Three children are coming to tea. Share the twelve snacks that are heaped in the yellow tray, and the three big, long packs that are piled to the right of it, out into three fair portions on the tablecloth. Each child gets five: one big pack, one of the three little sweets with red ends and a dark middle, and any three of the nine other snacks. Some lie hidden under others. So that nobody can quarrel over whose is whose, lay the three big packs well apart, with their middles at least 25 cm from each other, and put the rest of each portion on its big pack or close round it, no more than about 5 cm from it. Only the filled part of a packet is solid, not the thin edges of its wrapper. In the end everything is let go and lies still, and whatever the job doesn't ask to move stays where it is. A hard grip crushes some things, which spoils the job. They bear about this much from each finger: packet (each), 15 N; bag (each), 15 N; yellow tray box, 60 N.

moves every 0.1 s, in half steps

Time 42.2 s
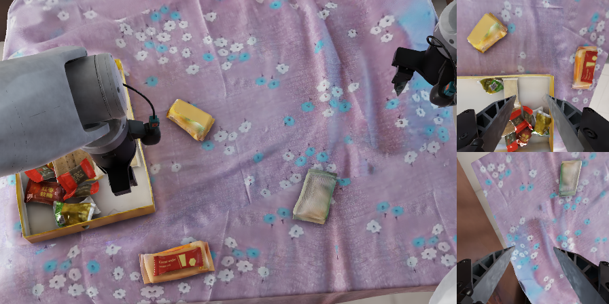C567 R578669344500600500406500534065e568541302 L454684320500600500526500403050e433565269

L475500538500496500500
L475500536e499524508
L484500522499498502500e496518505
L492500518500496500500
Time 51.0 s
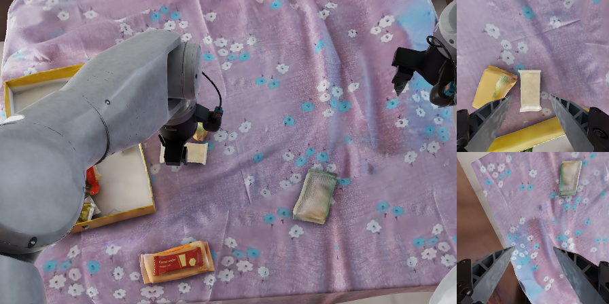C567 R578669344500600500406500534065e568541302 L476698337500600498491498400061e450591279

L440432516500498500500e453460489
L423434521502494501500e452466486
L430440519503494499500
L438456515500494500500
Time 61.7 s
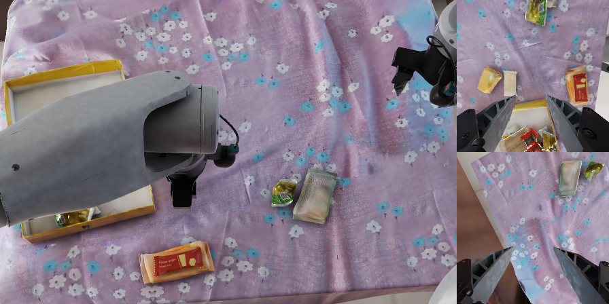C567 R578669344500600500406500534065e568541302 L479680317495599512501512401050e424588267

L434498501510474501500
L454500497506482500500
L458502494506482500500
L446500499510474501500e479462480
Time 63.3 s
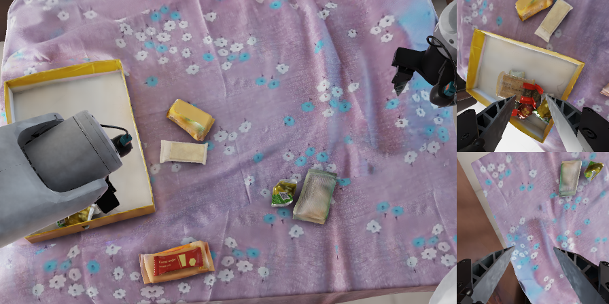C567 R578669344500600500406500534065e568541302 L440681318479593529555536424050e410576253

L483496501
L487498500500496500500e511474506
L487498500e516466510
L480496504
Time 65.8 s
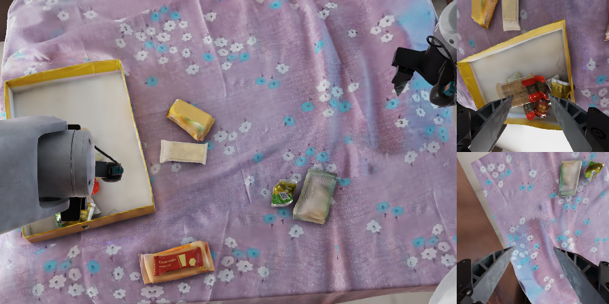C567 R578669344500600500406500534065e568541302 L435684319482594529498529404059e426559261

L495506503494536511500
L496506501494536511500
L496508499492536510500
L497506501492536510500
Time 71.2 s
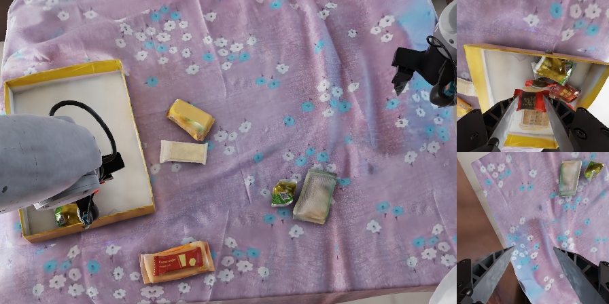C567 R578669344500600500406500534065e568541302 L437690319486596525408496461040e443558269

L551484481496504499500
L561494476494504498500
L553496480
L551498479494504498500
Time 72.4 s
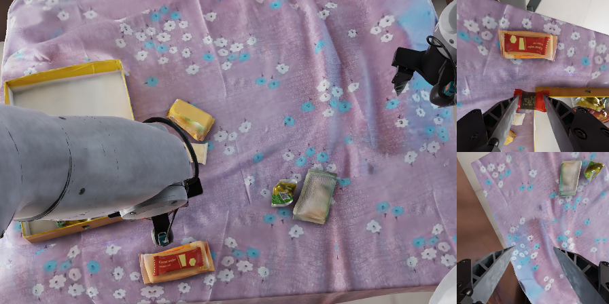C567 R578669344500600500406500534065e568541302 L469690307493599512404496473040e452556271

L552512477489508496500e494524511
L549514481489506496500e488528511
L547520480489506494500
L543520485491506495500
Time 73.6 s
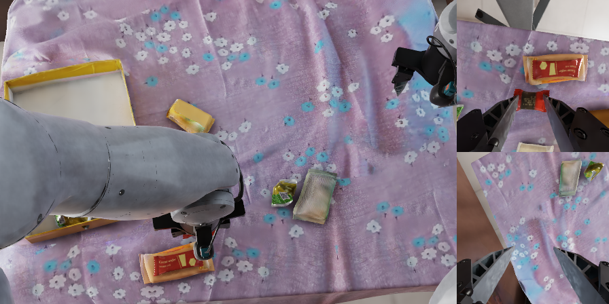C567 R578669344500600500406500534065e568541302 L486700300497600499401496483040e452570277

L504512499
L503514499
L500516500
L498514499
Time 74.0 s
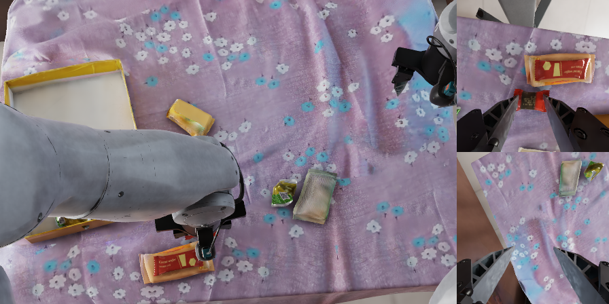C567 R578669344500600500406500534065e568541302 L486703300497600499402497483040e450573277

L499508497e487514500
Le485510499
hold
hold
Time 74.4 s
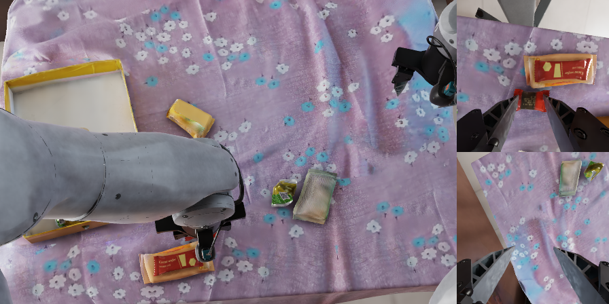C567 R578669344500600500406500534065e568541302 L486703299497600499402497483040e449575278

hold
hold
L500498500500500500526
L500498500500500500526
L500498500500500500516
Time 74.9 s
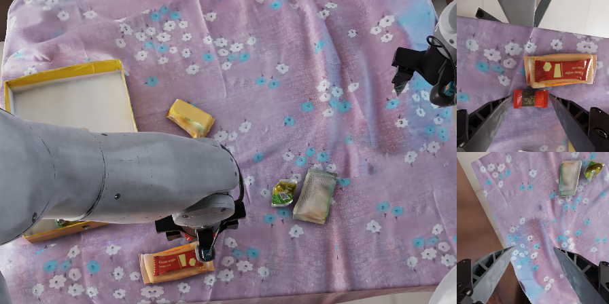C567 R578669344500600500406500534065e568541302 L486703299497600499402497483064e449575277

L500496500
L497476501
L497456501e479474489
L470440520e461460478
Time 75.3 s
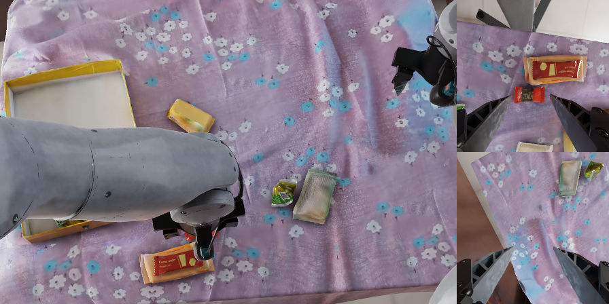C567 R578669344500600500406500534065e568541302 L485698300497600498402497483065e446571276

L444436534
L421432547504496501500
L416434548506496502500
L427446543506496502500
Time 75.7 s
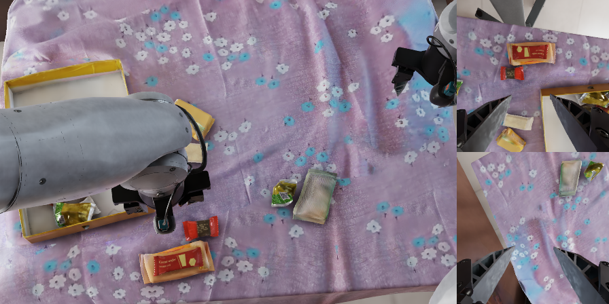C567 R578669344500600500406500534065e568541302 L471685307497600500402497482065e438563270

L435458537506494502500
L458476524
L458484526506496502500
L448488529506498502500
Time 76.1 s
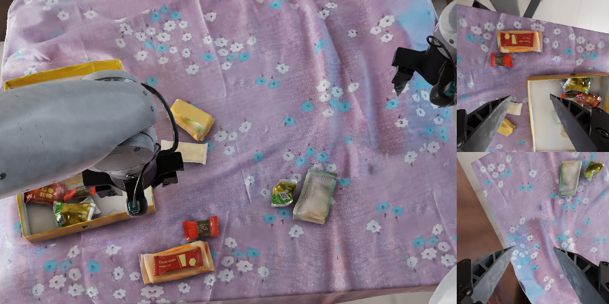C567 R578669344500600500406500534065e568541302 L463680312496600503402497480065e434560267

L438490534505496504500
L440496533506494502500
L446502530508494503500e473514491
L446506524505494504500
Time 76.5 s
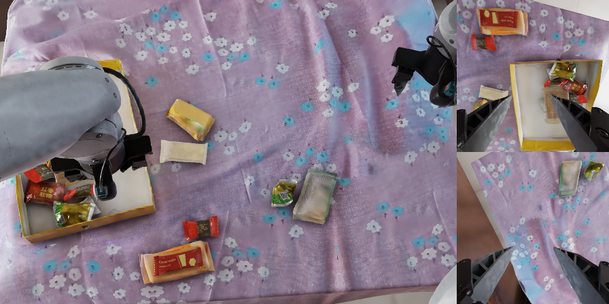C567 R578669344500600500406500534065e568541302 L450679320493599508403495476065e429561264

L454508523506494502500
L454508525506494502500
L455508521506494502500
L458508520504496501500
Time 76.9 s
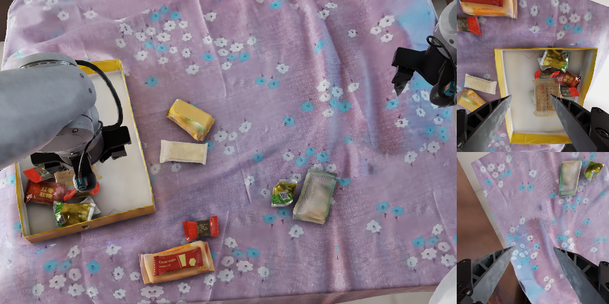C567 R578669344500600500406500534065e568541302 L442680324492599511404495473065e427563264

L460508518504496501500
L462508519504496501500
L475506511
L478506508
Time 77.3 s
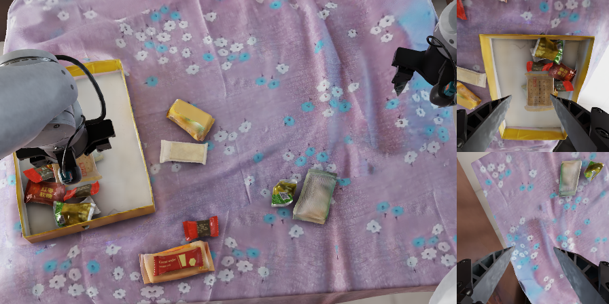C567 R578669344500600500406500534065e568541302 L435681328491599514404495471065e425565263

L480506508502498501500
L478506508
L486504504
L488502504
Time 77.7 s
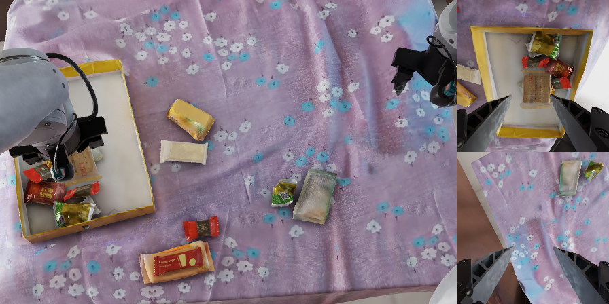C567 R578669344500600500406500534065e568541302 L432682330490598515405495470065e424566263

L488504504
L485504506
L486504504
L486504504
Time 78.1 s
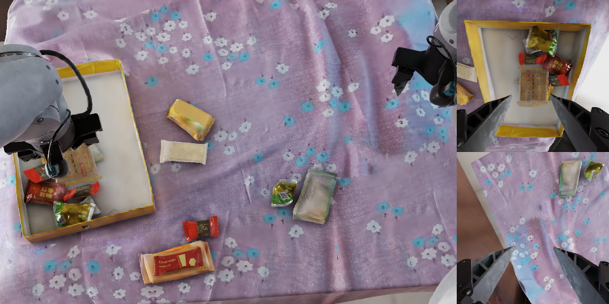C567 R578669344500600500406500534065e568541302 L430682331490598515405495470065e424567263

L491504501
L496502499
hold
hold
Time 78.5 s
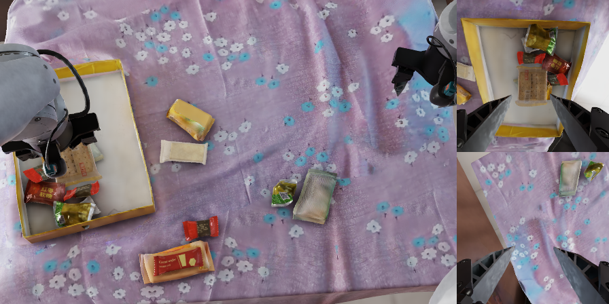C567 R578669344500600500406500534065e568541302 L429682331490598515405495470065e424567264

L493514508501502498518
L488526517502504494518
L487536515501500496510
L490538509
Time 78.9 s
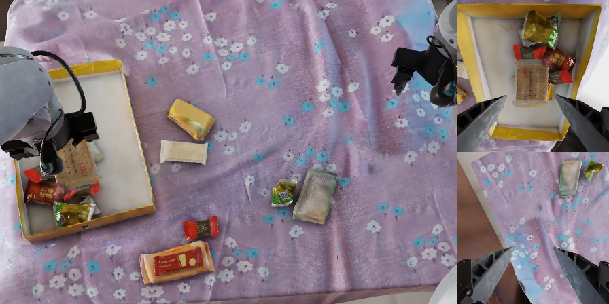C567 R578669344500600500406500534065e568541302 L427687334493598516404498471082e424571265

L499526504
L499522502
L499522504
L499526502
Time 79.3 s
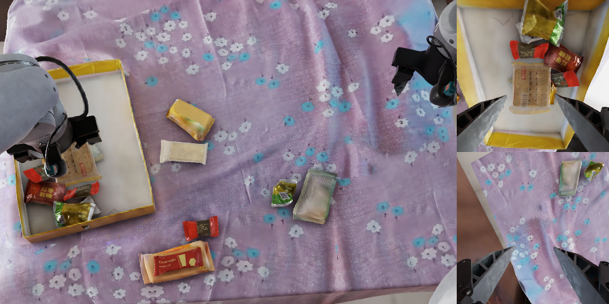C567 R578669344500600500406500534065e568541302 L427691335493598516404498471082e424575266

L499516502
L499514502
L499514504
L499516502
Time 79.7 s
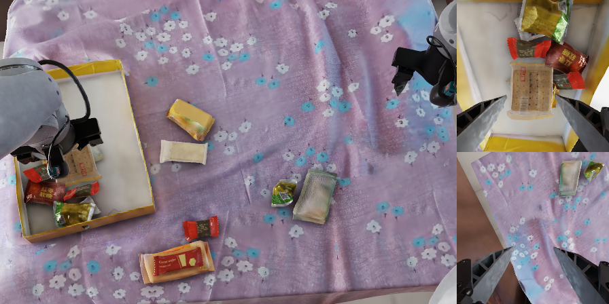C567 R578669344500600500406500534065e568541302 L427694335493598516404498471082e425578267

L499516502
L499514502
L500508500
hold
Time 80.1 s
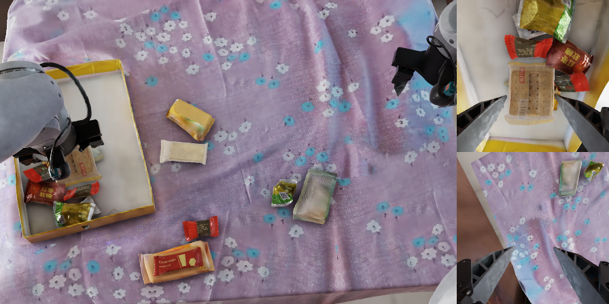C567 R578669344500600500406500534065e568541302 L426696335493598516404498471082e425579268

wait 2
L500502500500502500495
L500502500500502500495
L500502500500500500491
L502500501500500500491
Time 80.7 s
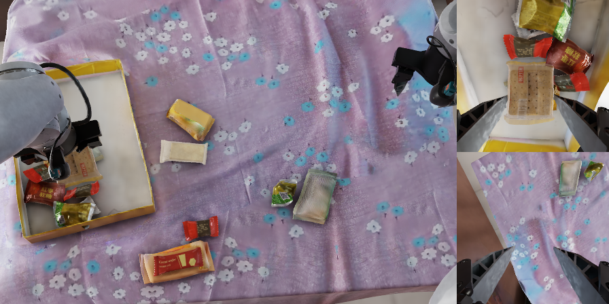C567 R578669344500600500406500534065e568541302 L426696336493598516404498471073e425579268

L502500501500500500491
L500500500500500500491
L500500500500500500491
L500500500500500500491
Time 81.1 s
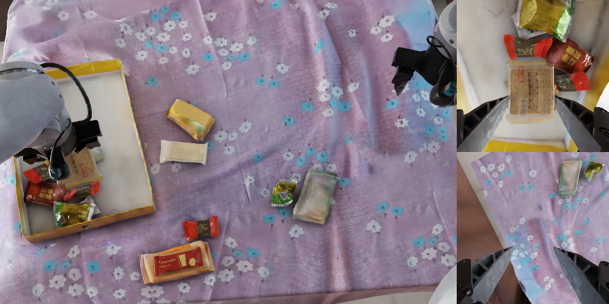C567 R578669344500600500406500534065e568541302 L426696336493598516404498471069e425579268

L500500500500500500495
L500500500500500500495
L500478500500500500495
L500458500500500500506
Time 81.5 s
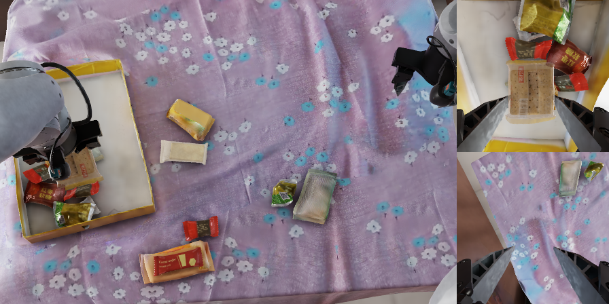C567 R578669344500600500406500534065e568541302 L427696335493599516404498471069e425579268

L508424503
L519404500501502498500
L544426500
L560460497502504501500
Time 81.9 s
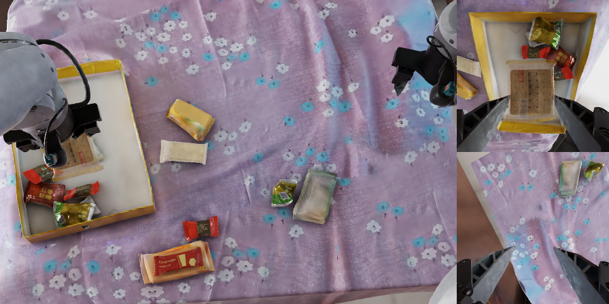C567 R578669344500600500406500534065e568541302 L432681334493599516404498472069e425567264

L575480489500506500500
L548486495
L546492494500506500500
L559494493500506500500
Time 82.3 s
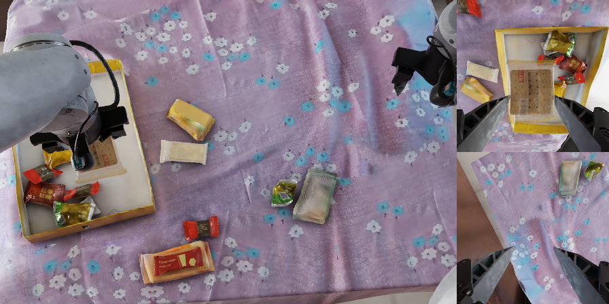C567 R578669344500600500406500534065e568541302 L443679333494599516403498475069e428565266

L579494491501508498500e514498509
L548494495e505500504
L551498492501506498500
L562498491500506500500
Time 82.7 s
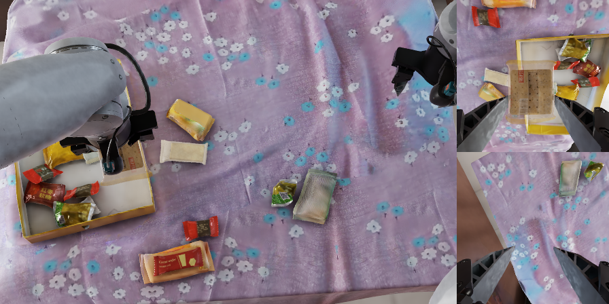C567 R578669344500600500406500534065e568541302 L455679331495599516402499478069e431564267

L580496489500510500500
L548494495500506500500
L549496493500506500500
L559494493500508500500
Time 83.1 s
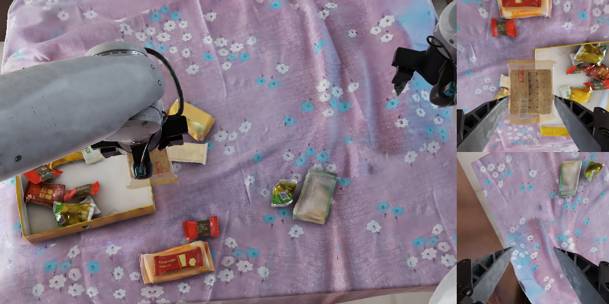C567 R578669344500600500406500534065e568541302 L467678329496599516402499483069e436564269

L577494490501512498500
L548496495501508498500
L549496493500508500500
L562496491500508500500
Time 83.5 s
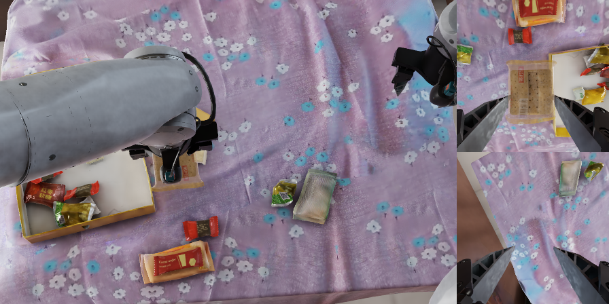C567 R578669344500600500406500534065e568541302 L478678328497599516401499488069e441564272

L577496490501512498500e525510513
L575496489501512498500e523512512
L578498488499512497500
L569498489499512497500
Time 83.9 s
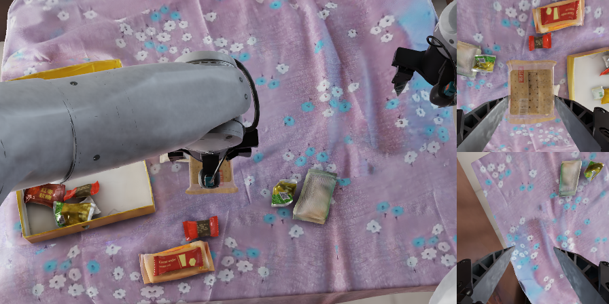C567 R578669344500600500406500534065e568541302 L493677325500599516400501496069e447566274

L566498491501512498500
L569498489501514498500
L558498490499512497500
L558498490498512499500
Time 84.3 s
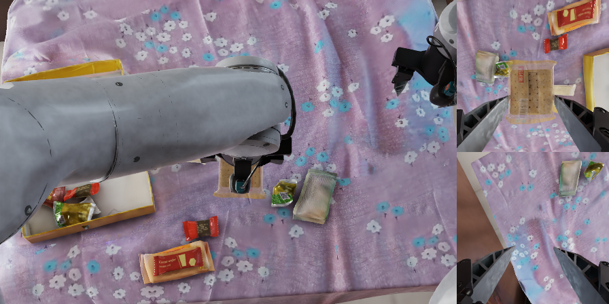C567 R578669344500600500406500534065e568541302 L505677324502599516400502505069e453567276

L566496491500514500500e523524512
L554498491501512498500e509526510
L554498491499510496500
L562498491499514497500
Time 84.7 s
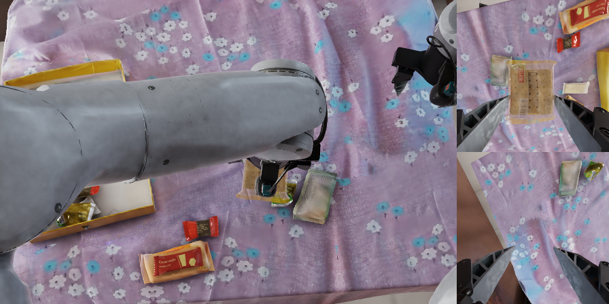C567 R578669344500600500406500534065e568541302 L516676322505599515401503513069e457571278

L573496491499518497500
L568498491501516498500e527534509
L564498492501514498500e520540509
L566502486497514497500
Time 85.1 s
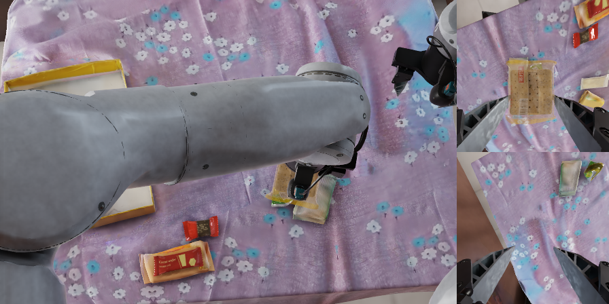C567 R578669344500600500406500534065e568541302 L528676320507599514403503523069e462576279

L560506491499512497500
L555512493501512498500
L542522493501510498500e517550506
L534532494500508500500e509562505
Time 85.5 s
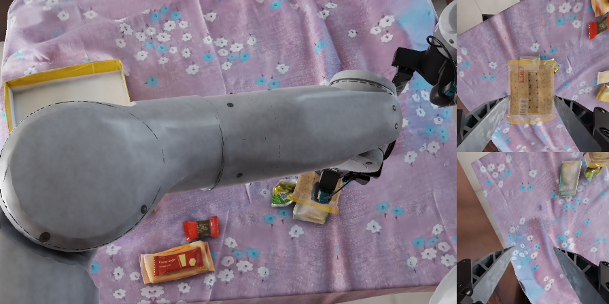C567 R578669344500600500406500534065e568541302 L539680319508599514405504532069e469582280

L522540491497506497500
L510540495499506497500
L498526499
L498522499e492540499
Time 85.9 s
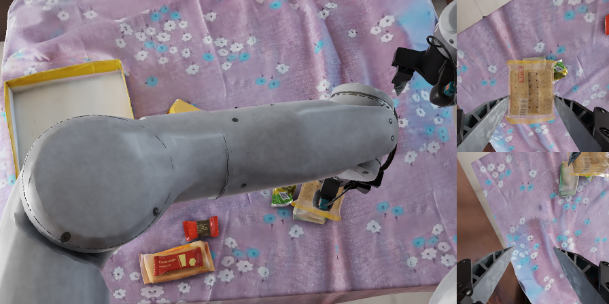C567 R578669344500600500406500534065e568541302 L540686318510599513406505535069e469590281

L500522500e490548499
L504524495
L503514499
L499512502
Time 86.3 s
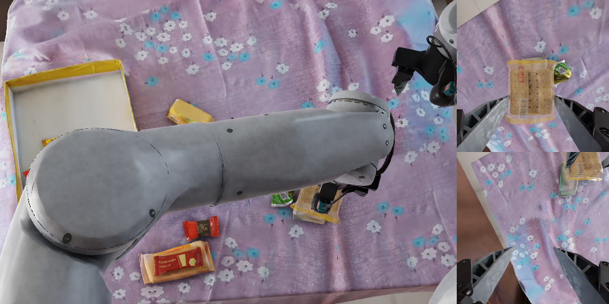C567 R578669344500600500406500534065e568541302 L541690318510599513406505534069e468596280

L500514500e493534496
L498516499e491540495
L503516497
L500514500
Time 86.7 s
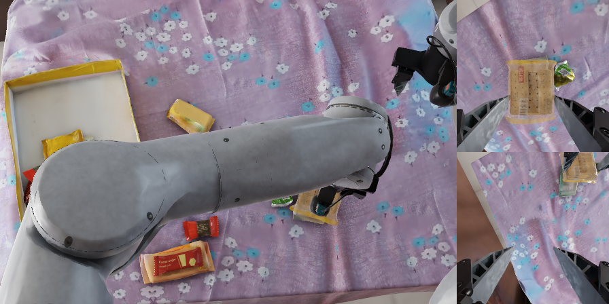C567 R578669344500600500406500534065e568541302 L541693318510599513406505534069e468601280

L499508502
Le497512497
Le496512499
hold
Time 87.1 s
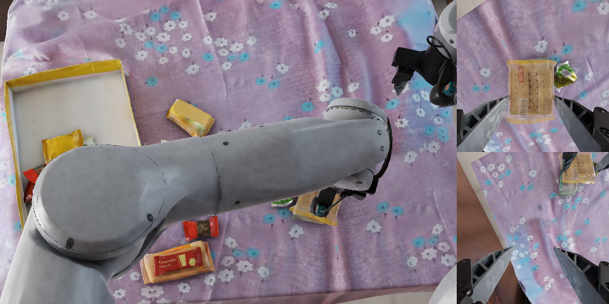C567 R578669344500600500406500534065e568541302 L541693318510599513406505535069e468603279

hold
L497498503
L497498503
hold
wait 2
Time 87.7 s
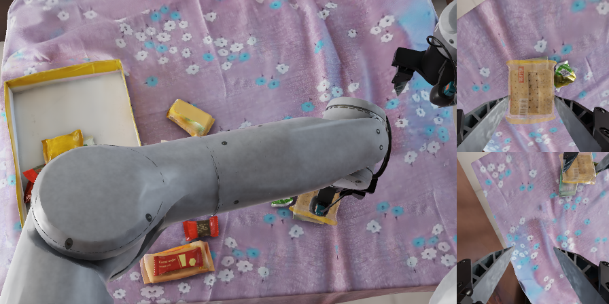C567 R578669344500600500406500534065e568541302 L541693318510599513406505534069e467603279

L500498500500500500514
L500498500500500500513
L500498500500500500508
L501498498e493518496
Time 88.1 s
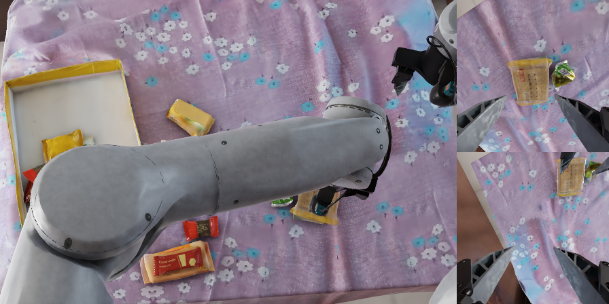C567 R578669344500600500406500534065e568541302 L540693319510599513406504535081e467603279

L499474497e486512497
L500456494
L459442497
L418440498500498500500
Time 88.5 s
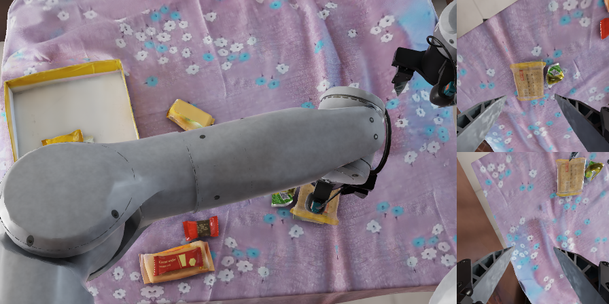C567 R578669344500600500406500534065e568541302 L536684316510599512406506534081e460601279

L409458501
L420476500501496503500
L423486495501496503500
L448490499e452502486
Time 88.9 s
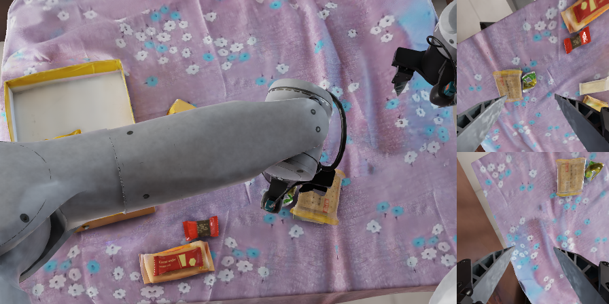C567 R578669344500600500406500534065e568541302 L520680316509599512405505532081e445597277

L446494499499496502500e453506484
L437498494497494501500
L423500495499494502500
L446500499
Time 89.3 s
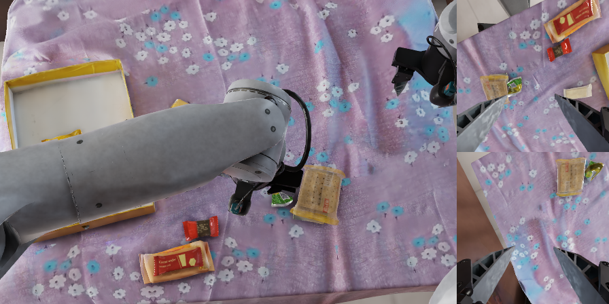C567 R578669344500600500406500534065e568541302 L510679315509599511404505529081e436597274

L446500499499494502500
L434500495499492502500
L423500497499492502500
L423502495499492504500
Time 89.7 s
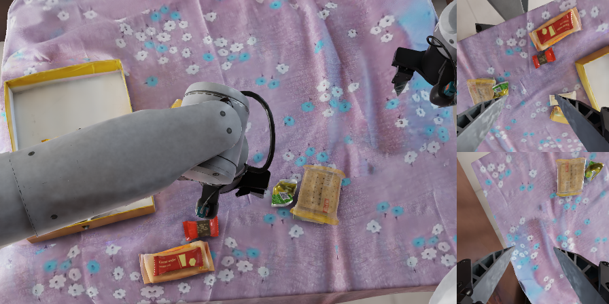C567 R578669344500600500406500534065e568541302 L498679313508599510403505525081e427596269

L421500497499492504500
L432500496499492504500
L431500498499490504500
L426502494497490503500
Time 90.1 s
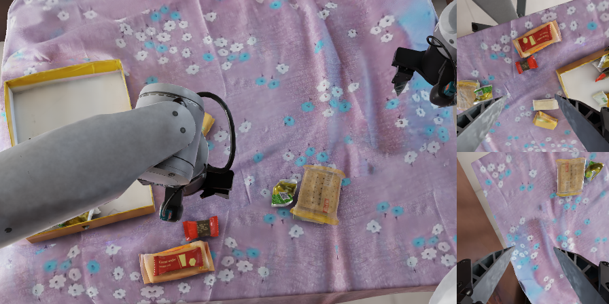C567 R578669344500600500406500534065e568541302 L482680312505599509402504518081e418594263

L440502497497492503500
L440500497497490503500
L432500496497488503500
L446500497499492504500
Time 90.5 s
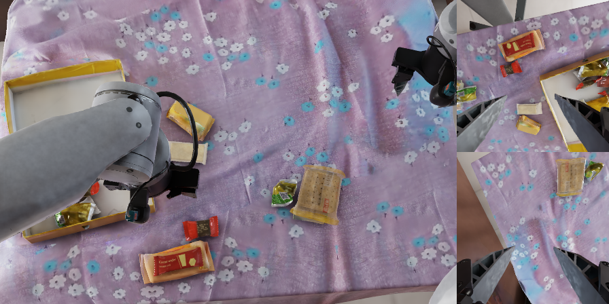C567 R578669344500600500406500534065e568541302 L471680311504600507401503512081e413593258

L451500496499492504500
L439500494497488503500
L425502496496486505500
L427502497496486505500
